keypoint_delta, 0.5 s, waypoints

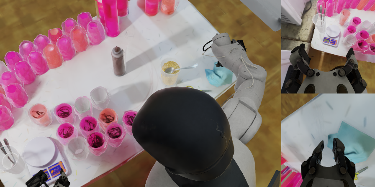R 413 1553 991, 17 94 29, 26 24 -94, 29. L -341 1302 304, -56 58 59, 71 -2 70, 121. Camera 1573, 0 89 46, 100 0 0

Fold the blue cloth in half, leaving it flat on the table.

R499500498499502497497500505
